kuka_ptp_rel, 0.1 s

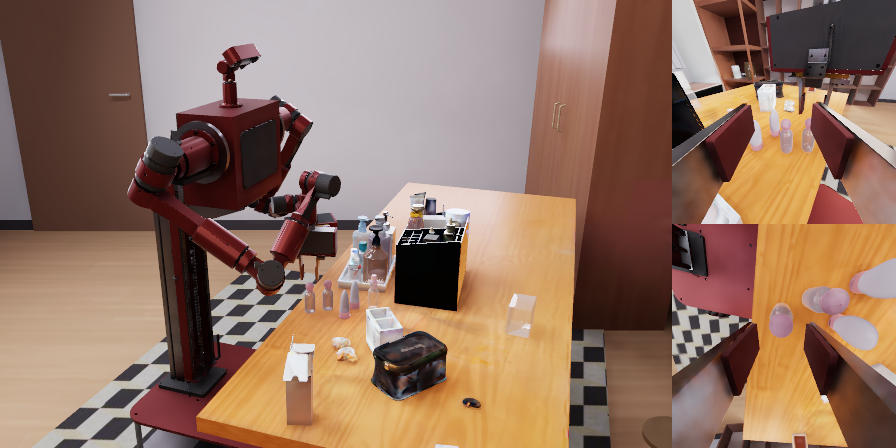R joints 149 -94 -135 -100 55 135 -27, 290 -107 122, 1 -1 -100, 98 21 1, 38. L joints -58 -82 159 -135 30 29 -1, 268 27 175, 58 -80 -13, -81 -58 -1, 46. Camera 944 -1679 903, -32 88 -34, 94 34 0

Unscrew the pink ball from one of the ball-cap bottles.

R: GRIP(38.2)
L: PTP_REL {A1 0.58, A2 -3.38, A3 -0.58, A4 3.55, A5 -1.24, A6 -0.09, A7 2.95}
L: GRIP(46.1)
